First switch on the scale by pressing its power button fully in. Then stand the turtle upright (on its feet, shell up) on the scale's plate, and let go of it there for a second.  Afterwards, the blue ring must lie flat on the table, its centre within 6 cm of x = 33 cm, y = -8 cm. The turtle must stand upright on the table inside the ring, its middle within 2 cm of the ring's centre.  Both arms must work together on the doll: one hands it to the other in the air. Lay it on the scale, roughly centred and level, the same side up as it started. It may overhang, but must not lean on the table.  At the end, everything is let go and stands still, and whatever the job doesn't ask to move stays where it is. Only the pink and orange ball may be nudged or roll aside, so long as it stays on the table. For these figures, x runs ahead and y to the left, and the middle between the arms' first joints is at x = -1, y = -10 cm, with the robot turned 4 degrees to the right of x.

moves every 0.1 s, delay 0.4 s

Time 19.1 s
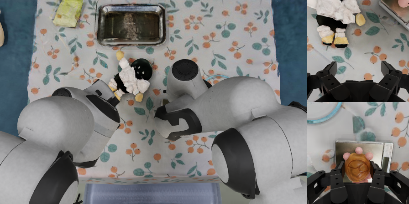C570 R518813350500600499496499400046e549662284 L461803345525594522565501424085e440655271

L500498499
L500498499
R500501499 L501498499
R500504498 L501498499
R500506498 L501498499
R500507498 L501498499
R500508498 L501498499
R500509498 L501498499
R500508499
R500507499
R500507500501502501522 L500501498
R500506500501502501522 L500501497
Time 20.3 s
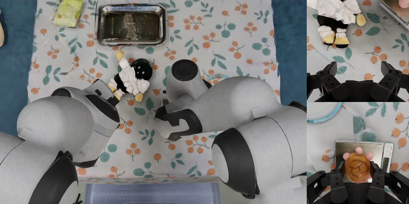C570 R518813350501600499498499400046e549662284 L461803345525594523565501424085e440655271

R499506500501501501522 L500501497
R498505500501501501515 L500501497
R498503500 L500501498
R498501500
hold
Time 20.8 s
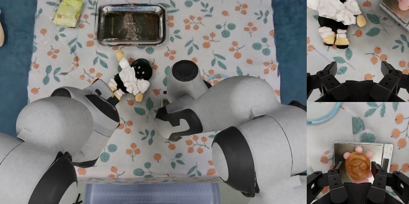C570 R519814349501600499497499400053e550663284 L461802345525594523565501424085e440655270

R499498500
hold
hold
hold
hold
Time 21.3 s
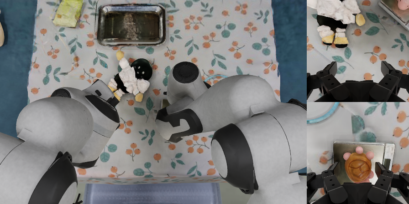C570 R518815349500600500496500400068e549663286 L461803345525594522565500424085e440655270

R502483500 L499497508
R504468500 L498494516
R504466500 L497494518
R509464499499502500500 L496492525
R514468497499503499500 L495492529
R526475497498508500500 L494491533499497499500
R536480497498511500500 L494491535499497500500
R545487499497515500460 L493492535498497500500
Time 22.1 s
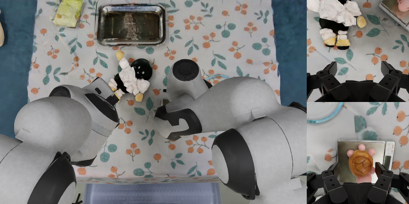C570 R518811351500600501495501400068e550662283 L461801347526594523564501423085e439655270

R551492501498517500460 L493494534498497500500
R540494499498514501461 L494498527498497501500
R536500499498515501477 L493499528498498501500
R533504499498515501492 L493500529498498502500
R522504498498512501500 L494503525497498502500
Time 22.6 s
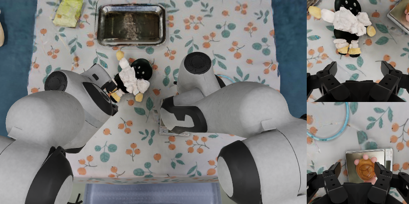C570 R527804354501600502482502402057e551659277 L459797356527593524564501423085e438655270

R520510499498512502500 L493504525497497502500
R517516501499511502500 L493507524497497502500
R516520502499511502500 L493507523497498502500
R515522503499510502500 L493508522497498503500
R511518502499508502500 L493509518497498503500
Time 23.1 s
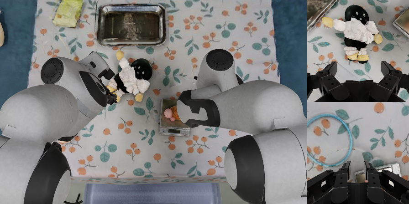C570 R541805355502600501467502406026e554659277 L459793363528593524564501424085e437655271

R507516503499506502500 L493509517497498503500
R505514504499504501500 L494509515497498503500
R504513505499503501500 L494509515497498502500
R504513506 L494509515497498502500
R504514506500502501500 L493509515497498502500
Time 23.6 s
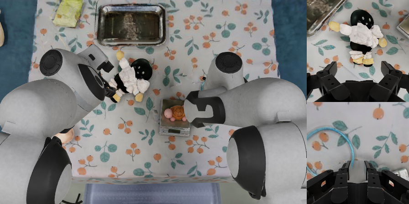C570 R547810355501600501455501411026e556660281 L458791368528593524565500424085e437655273

R504514507 L493509515497498503500
R503513507 L493509514497498503500
R502510506 L493510512497498503500
R501507506 L494510511497498503500
R501505506 L494511510497498503500
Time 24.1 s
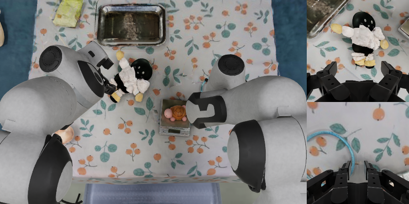C570 R549813354500600501452501412026e557662283 L458790371528593524565500424085e437655274

R501504506 L494511509497497503500
R501504506 L494511509498498503500
R501504506 L495510508498498502500
R501504504 L496508507
R501503502 L499504504
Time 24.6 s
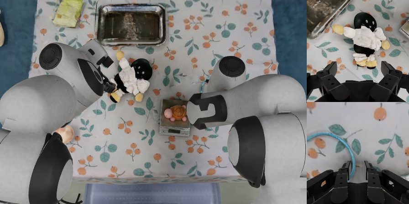C570 R549815355500600501451501413026e557663285 L458790372528593524565500424085e437656275

hold
L502497499
R499498499 L502496498
R499497499 L502496497
R498497499 L502496497
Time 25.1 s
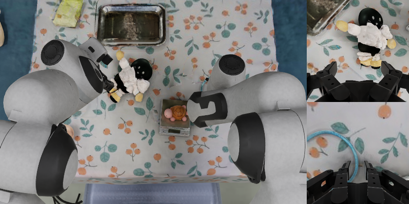C570 R549816356500600500451500413026e558664287 L456794374525594522566500425085e439657278

R499497499 L502496497
R499498499 L501496497
R500498499 L500496497
R501498499 L499497497
R501498499 L499498497
R501498498 L499500496
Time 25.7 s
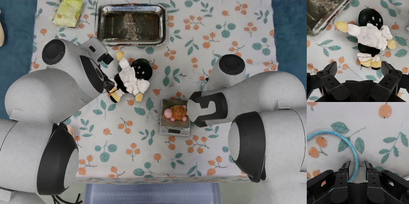C570 R549817356500600500451500413026e558664287 L456794374525594522566500425085e439657279

R500498498 L499501496
R500498498 L500501497
R500498498
R500498498
R500498498
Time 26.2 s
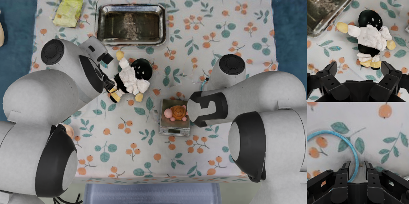C570 R549817356500600500451500413026e558664287 L456793374526594523566500425085e438657278

R500498498
R500501500
R500504501
R500506500
R500508500
R500509500
R500510500
R500511500
R500513500
R500513500
R500513501
R500513501
R500513502
R500513502500501500474
R500512502500501500474
R500511502500501500476
R499509503500500500492
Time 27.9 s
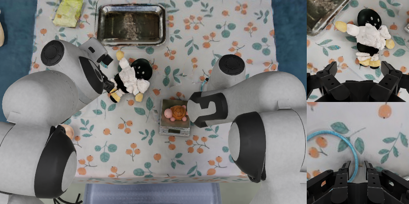C570 R549817356500600500452500413026e558664287 L456793373526594522566500425085e438657277

R498509501
R498509501
R498509502
R498509502
R498509501
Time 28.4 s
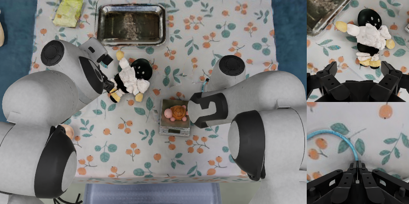C570 R550818356500600501451501413001e558665288 L456793374526594523566500425085e438657277

R498509502
R498509502
R496496500
R494484499
R486472493499494500499
R478461487499489500499
R470451479499482500499
R467444473500478500499
R465444465500475500499
R465446460500474500499
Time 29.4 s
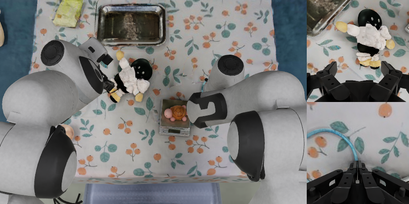C570 R548817356500600500453500412001e557664286 L456793374526594523567500425085e438657277

R465454458500475500499
R466462458500476500499
R465471459500477500499
R465479459500477500499
R473484466500482500499
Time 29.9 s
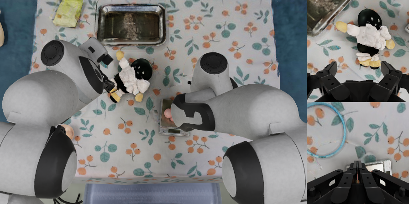C570 R535805351500600500475500403001e553658275 L456793374526594523567500425085e438657277

R473487466499482501499
R473488466499481501499
R477489470499483501499
R473490468500482500499
R471491466500481500499
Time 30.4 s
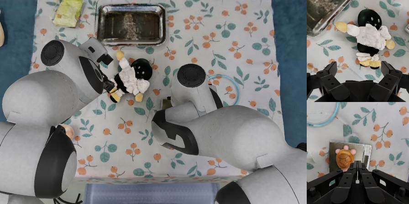C570 R520797339501600501505501400001e548654261 L456793374526594523566500425085e438657277

R478491471500484500499
R480495473500484500499
R482500474501484500499
R482508476501483501499
R481516477501482501499
